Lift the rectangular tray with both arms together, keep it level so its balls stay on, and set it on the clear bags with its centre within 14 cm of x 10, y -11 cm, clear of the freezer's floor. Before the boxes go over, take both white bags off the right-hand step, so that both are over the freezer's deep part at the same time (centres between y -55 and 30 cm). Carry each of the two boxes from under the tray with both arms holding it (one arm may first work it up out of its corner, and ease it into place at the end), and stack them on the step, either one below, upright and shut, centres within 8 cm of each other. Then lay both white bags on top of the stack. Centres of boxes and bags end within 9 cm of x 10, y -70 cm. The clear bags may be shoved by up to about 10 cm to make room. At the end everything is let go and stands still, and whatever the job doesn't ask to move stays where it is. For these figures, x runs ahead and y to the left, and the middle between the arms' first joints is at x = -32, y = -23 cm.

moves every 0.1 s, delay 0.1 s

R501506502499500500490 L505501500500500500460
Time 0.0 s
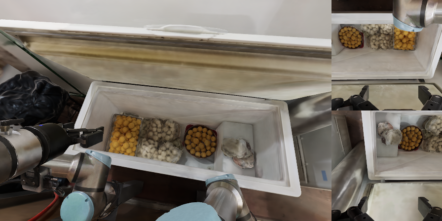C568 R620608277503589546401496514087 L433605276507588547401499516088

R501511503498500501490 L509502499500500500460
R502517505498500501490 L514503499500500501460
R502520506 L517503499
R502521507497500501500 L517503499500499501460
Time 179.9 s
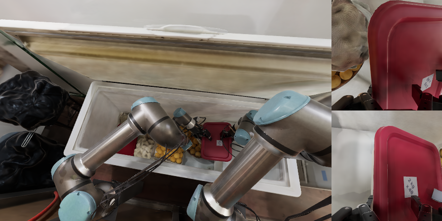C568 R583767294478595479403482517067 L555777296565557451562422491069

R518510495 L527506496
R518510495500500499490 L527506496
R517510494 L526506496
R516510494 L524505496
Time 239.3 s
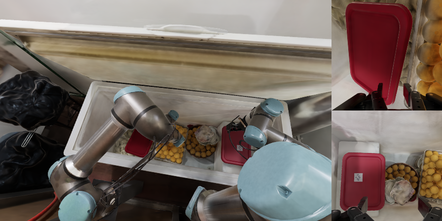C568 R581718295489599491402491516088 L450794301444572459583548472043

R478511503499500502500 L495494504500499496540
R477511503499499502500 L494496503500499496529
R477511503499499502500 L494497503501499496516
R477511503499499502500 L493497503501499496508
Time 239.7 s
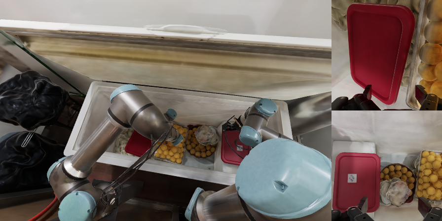C568 R576720296488599490402489516088 L448792302447574459585545473082

R477511503499500502500 L493497503501499496500
R477511503499500502500 L492497503500499495500
R477511503499500502500 L492498503500499495500
R478510503 L492498503500499495500
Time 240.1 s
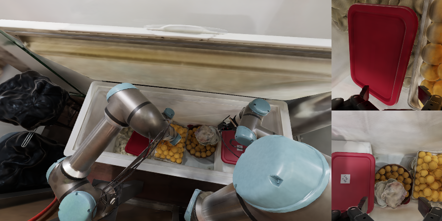C568 R570723297486598489402488516088 L447792302450576458587542473087

R478510503499500502500 L492498503500499496500
R477510503 L492498503500499496500
R477511503498500502500 L492498503500499496500
R477511504 L492498503501499496500
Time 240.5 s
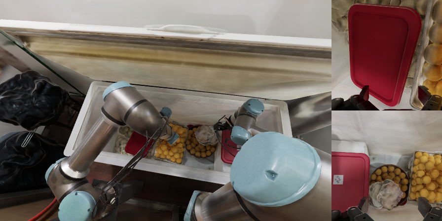C568 R565725297485598488402487516088 L445791303453578458588539474087

R477511504498500502500 L492498502501499495500
R477511504 L492498502501499495500
R477510504499500502500 L492498502500499495500
R478510504 L492498503500499496500
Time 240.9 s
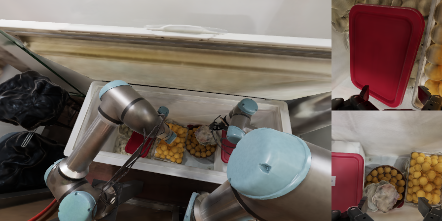C568 R560728298483598487402486516088 L443791303456580458590536475087

R478510504499499502500 L492498503500499496500
R478510504 L492498503500499496500
R478510504499499502500 L492498503500499495500
R478511504 L492498503500499495500
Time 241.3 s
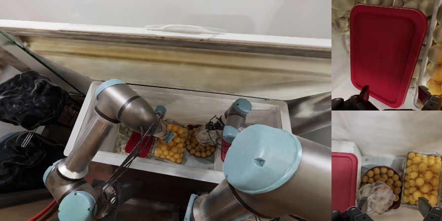C568 R554730299482597486403484516088 L441790304460581457591533476087

R478511504499500502500 L491498503501499495500
R477511504 L491498502501499495500
R477511504499500503500 L491498502501499496500
R478510504 L492498502500499496500
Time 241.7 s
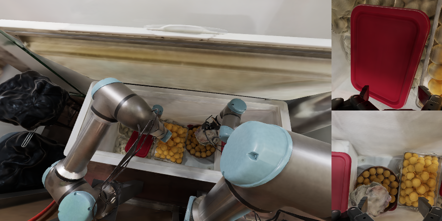C568 R549733300481597485403483516088 L439790305463583457593529477087

R478510504 L492498503500499496500
R478510504 L492498503500499496500
R478510504499500502500 L492498503500499496500
R478510504 L492498503500499495500
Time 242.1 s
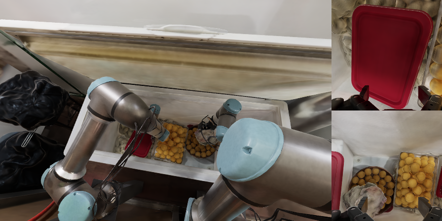C568 R544735301479597485403481516088 L437789305466584457594526477087

R477511504 L492498503501499495500
R477511504499500502500 L492498503501499495500
R477511504 L492498502501499495500
R478510503499500502500 L492498502500499496500
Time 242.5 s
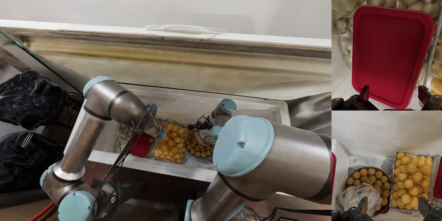C568 R539738301477596484403480516088 L435789306470585457595522478087

R478510503 L492498502500499496500
R478510503499500502500 L492498502500499496500
R478510504 L492498503500499496500
R477511504499499502500 L492498503500499495500
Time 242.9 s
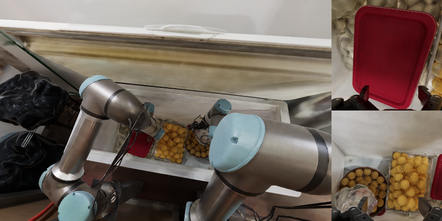C568 R533740302476596483404479516088 L433788306473586457596519479087

R477511504 L492499503500499495500
R477511504499499503500 L492499503500500495500
R477511504 L492499502500500495500
R478510504 L493499502500500496500
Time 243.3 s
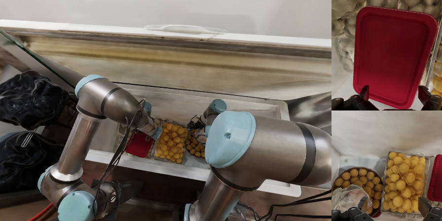C568 R528743303475595482404477516088 L431788307477587456597515480087

R478510503499500502500 L493499502500499496500
R478510503 L493499502500499496500
R478511503499500502500 L493500502500499496500
R478511504 L493500502500499495500
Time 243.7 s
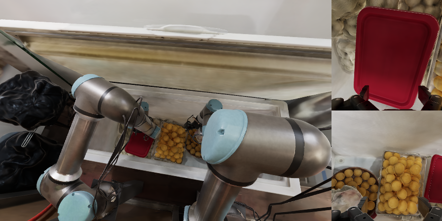C568 R523745304473594481404476516088 L429788308480588456597512480087

R477511504499500502500 L493500503500499495500
R477511504 L493500503500500495500
R477511503499500502500 L493500503500500495500
R478510503 L493500502500500496500
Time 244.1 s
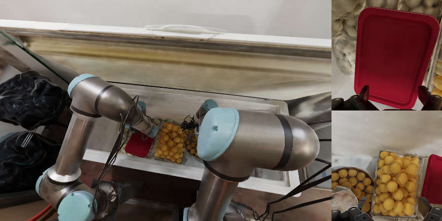C568 R517748305472594481405474516088 L427788308484588456598508481087

R478510503499500502500 L494500502500500496500
R478511503 L494501502500499496500
R478511503499500502500 L494501502500499496500
R477511503 L494501502499499495500
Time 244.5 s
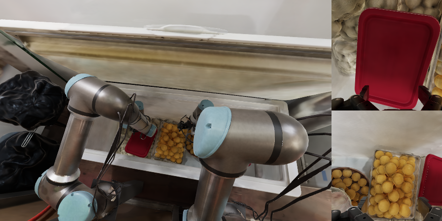C568 R512750305470593480405473516088 L426788309487589456598505481087

R477511503498501502500 L493502501499500495500
R477511502 L493502501499500495500
R477511502 L493502501499500496500
R478511502 L493503501499500496500
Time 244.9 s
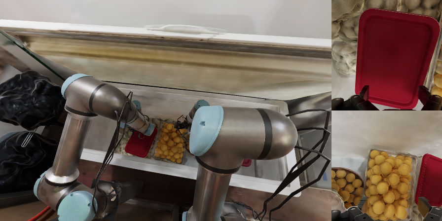C568 R507753306469593479406472517088 L424788309491589455598500481087

R478511502499501501500 L494503501499500496500
R478512502 L494503501499500496500
R478512502498501502500 L494503501499500496500
R478512502 L494503501499500496500
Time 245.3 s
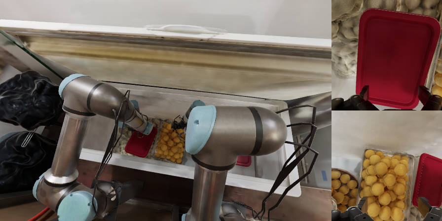C568 R502755306468592478406472518088 L423788310494589454598497481087

R478512501 L494504501500500496500
R478512501498501501500 L494504501500500495500
R477512501 L494504501499500495500
R478511501498501501500 L494504501499500495500
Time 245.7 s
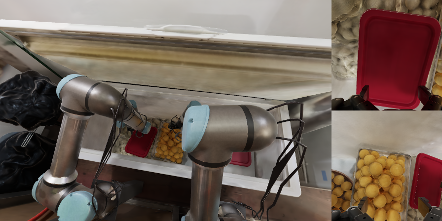C568 R497758307467592477406471519088 L422789310497589454598493481087

R478511501 L494504501499500496500
R478512501498501501500 L494504500499500496500
R478512501 L494504500499500496500
R478512500498502501500 L494504500499500496500
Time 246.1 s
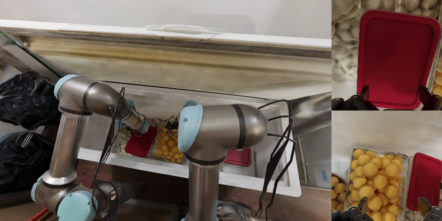C568 R491761307466591476407470520088 L420790311501589454598489481087

R478512500 L495504500499500496500
R478512500 L495504500499500496500
R478513500498502501500 L495504500498500496500
R478512500 L495504500498500496500
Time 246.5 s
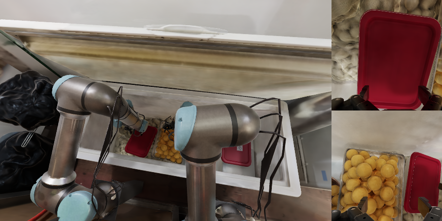C568 R486764307465590475407470522088 L419790311504588453597486481087

R478512500498502501500 L495505500498500496500
R478512500498502501500 L495505500499500496500
R478513500498502501500 L495505500499500496500
R478513500498502500500 L495505500499500496500
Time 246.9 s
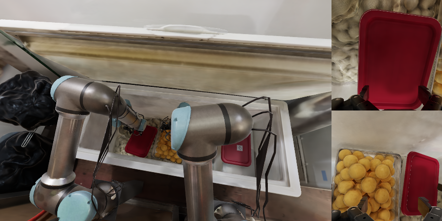C568 R481767307464590475408470524088 L418791311507587452597482481087

R478513499498502500500 L495505500499500495500
R478513499498502500500 L495505500498501495500
R478513499498502500500 L495505500498501495500
R479512499498502501500 L495505500498501496500
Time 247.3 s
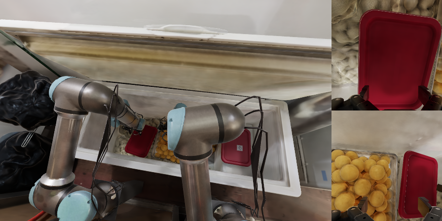C568 R476770307463589474408470526088 L417792312510587451596478481087

R479512499498502501500 L495506500499500496500
R479512499498502501500 L495506500499500496500
R478513499498503500500 L495506499499500496500
R478513499498503500500 L495506499498500496500
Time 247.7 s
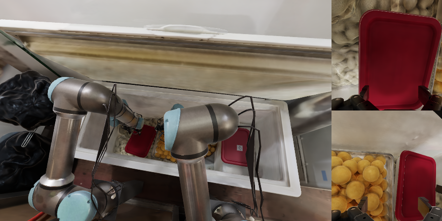C568 R471773307462589473409470528088 L416793312513586450595475481087

R478513499498503500500 L495506499498501496500
R478513499498502500500 L495506500498501496500
R478513499498502500500 L495506500498501496500
R478513499498502501500 L496505500499500496500
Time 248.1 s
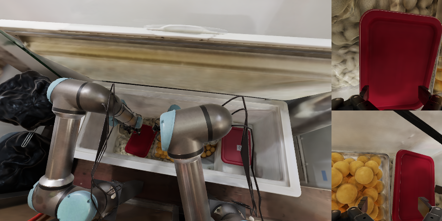C568 R466776307462588472410471531088 L415794312516585449594471481087

R479513499498502501500 L496505500499500496500
R479513499498502501500 L496505499499500496500
R479513499498502500500 L496506499498500496500
R479513499498502500500 L495506499498501496500
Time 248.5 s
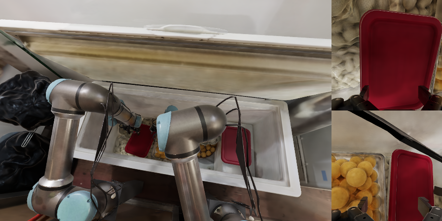C568 R461779306461588471410471533088 L414795312518584448593468481087

R478514499498502500500 L495506500498501495500
R478514499498502500500 L495506500498501495500
R478514499498502500500 L495506500498501495500
R481513499 L496506499499500496500
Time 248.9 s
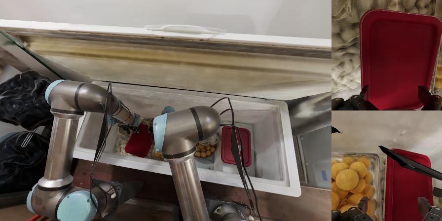C568 R456782306461587471411471535088 L413796313521582447591464481087

R481513499498502500500 L496506499499500496500
R482514499 L496506499499500496500
R482515499 L495506500498500496500
R482516498 L495506500498501495500
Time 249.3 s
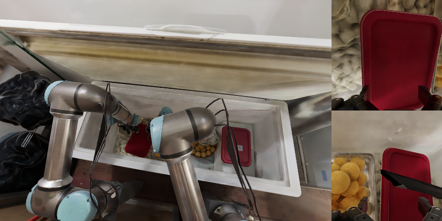C568 R451785306460587470411472537088 L412797313524581446590461481087

R482516498 L495506500498501495500
R483516498499501501500 L495506500498501495500
R484515499 L496506499498501496500
R487512499 L496505499499500497500
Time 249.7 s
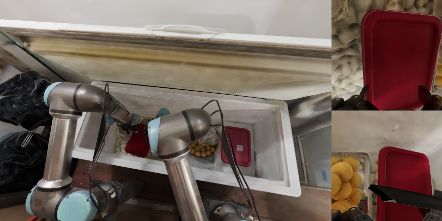C568 R447789306460586470412472537088 L410799313527579445588457481087

R489511499 L497505499499500497500
R490510499 L497505499499500497500
R491510499 L497504499499500497500
R491510499 L497504499499500497500
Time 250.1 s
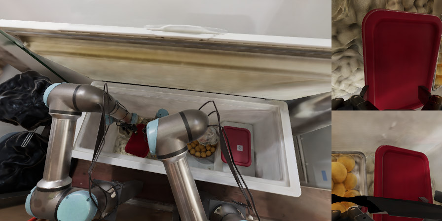C568 R444791306459586470412472538088 L410800313529578444587454481087

R492509499 L497504499
R492509499 L497504499499500498500
R493508499 L498504499
R494507499 L498503499499501498500
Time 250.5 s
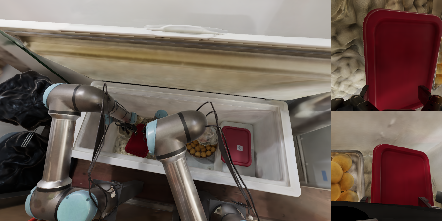C568 R443793306459586470412472538088 L409800314531577444586452481087

R494506499 L498503499
R495506499 L498503499
R495505499 L498503499499500498500
R496505499 L499503499
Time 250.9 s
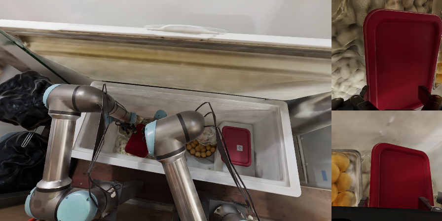C568 R441795305459586470412472538088 L409801314531576443585451481087

R496505499 L499502499
R496504500 L499502499
R497504500 L499502499
R497504500 L499502499
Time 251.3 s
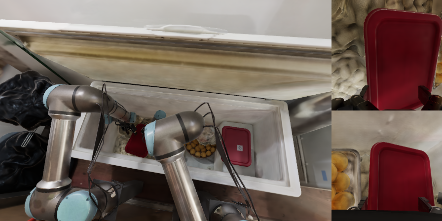C568 R440796305459586470412472538088 L408801314532575443584450481087

R497504499 L499501500500500499500
R497504499 L499501500
R497504499
R497504499 L499501500499501499500
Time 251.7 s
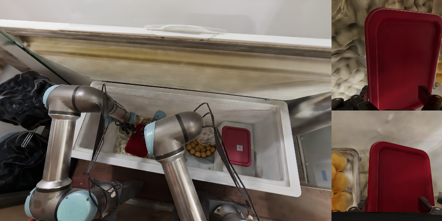C568 R440797305459586470412472538088 L408802313533575443584449482087

R497504499
R496503499
R497503499
R498502500
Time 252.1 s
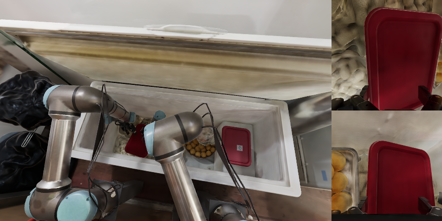C568 R439797305459586470412472538088 L408802313533575442584448481087

R498501500
R499501500
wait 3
R500505498 L500505499
R501509497 L501509498
R502515496500500501500 L501515497
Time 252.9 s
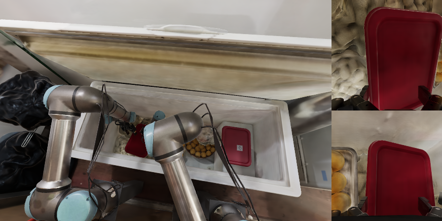C568 R439798305459586469412472538088 L408802313533574442584448481087

R503519496500500502500 L502518496
R503521496 L502521496
R502522497501501503500 L503522495500499499500
R501522497 L504523495499499498500
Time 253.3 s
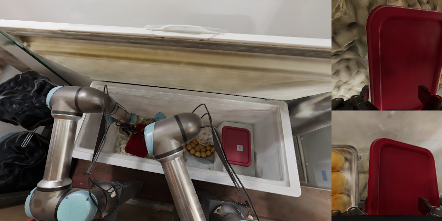C568 R439802304458585469412471538088 L408806312533574442584448481087

R500520498 L504521495
R498518499 L505519495498499494500
R495516500501502501500 L506517496498499490500
R492515500 L507516495497498487500
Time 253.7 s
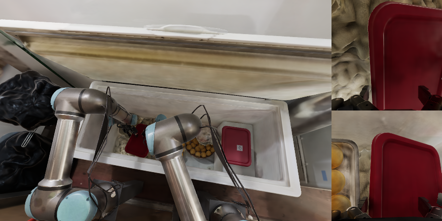C568 R439807303456585470413469538088 L409811311535573441583446482087

R490514500502502501500 L507515495496498485500
R492511499 L506511496497498488500
R495508499 L504508498498499492500
R497504501501500500460 L503504499499499495460
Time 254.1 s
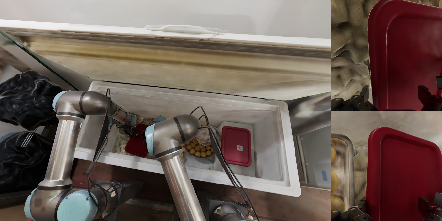C568 R437811303455585472414468539087 L410815310543567440577437485087

R498502501500500500460 L502502499499499498460
R498501501500500500460 L502501499499500499460
hold
R498499501500500501460 L503499499500500499460
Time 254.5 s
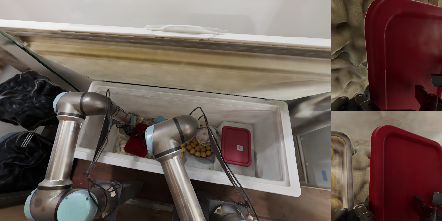C568 R437812303456585472414468539075 L410816310545566440575436485077

R500497501500500501460 L502500500500500499460
R500497501500500501460 L502500500500499499460
R499496501 L503500500500499499460
R500491501 L503494499
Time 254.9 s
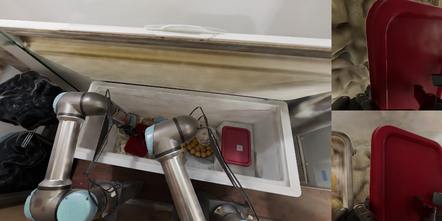C568 R437812303456585472414468540074 L410816310545566440575435485076

R501486501 L504489499
R502480501 L505483499
R502475502 L506478500
R503473503 L506475501
R502476503 L506478501
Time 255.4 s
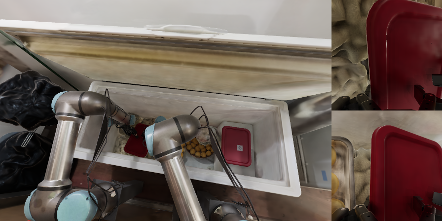C568 R437809302455585472414468540074 L410813310546566440575435486076

R502475503 L506477501
R502475502 L506477501
R503473502 L507475500
R502476502 L506478500
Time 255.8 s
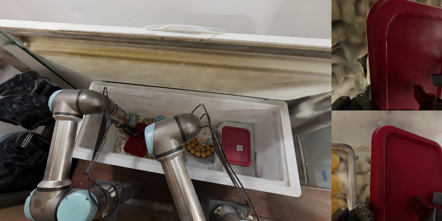C568 R438804302455585472414468540074 L411808310546566440575435486076

R502481502 L505483500
R501487503 L505489501
R500491503 L504493501
R500493503 L504495501
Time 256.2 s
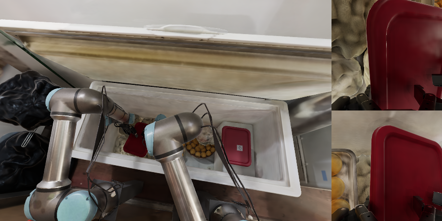C568 R438800302455585472414468540074 L412804309546566440575435486076

R499494503 L503497501
R499495503 L503497501
R499495503 L503497501
R499495503 L503497501
R499495503 L503497501
R499495503 L503497501
R499495503 L503497501
R499495502 L503498501
R499495502 L503498501
R499495502 L503498500
R499495503 L503498501
R501490503 L505492500
R503485503502499500490 L507486500501499500490
R505479503502498500490 L509481499
R507476503503497500490 L510477499502498500490
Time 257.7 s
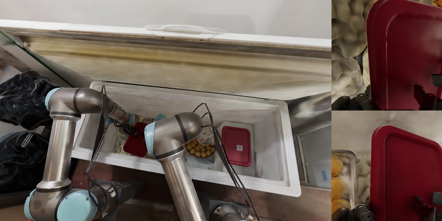C568 R439799302456585472414468539073 L412803309546566440575435486076

R506477503502497500490 L510479499
R507476503502497501490 L510478499502497500490
R507476503502497501490 L511478499502497499490
R508475503502497501490 L512476499502497499490
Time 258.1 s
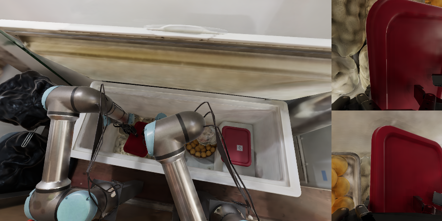C568 R441794302456586472413468537073 L414798309546567442575436486075

R508474503503497501490 L512476499502497499490
R509473503503497501490 L512475499502497499490
R509473503503497501490 L513475499502497500490
R509473503503497501490 L513474499502497500490
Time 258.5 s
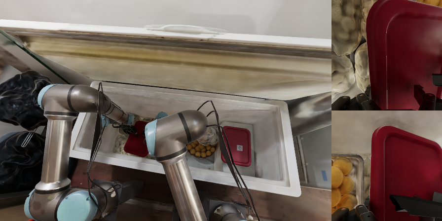C568 R443789302457586473412467534073 L416793308548568444576436487075

R508475503502497501490 L512476500502497500490
R509476503502498500490 L513477500502497499490
R511476503502498500490 L515478500502497499490
R513477503502498500490 L517479500502497499490
